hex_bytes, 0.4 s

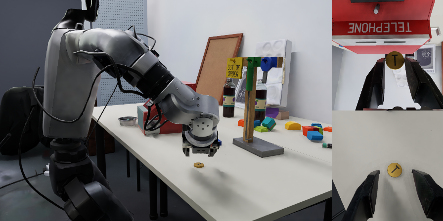R 78 223 599, 5 72 69, 100 1 -7, 46. L -3 50 990, 69 70 18, -25 0 97, 25. Camera 259, 0 19 98, 100 1 0

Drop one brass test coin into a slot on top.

8017F780180A8067FD7088378018247D17FC7E1C2A
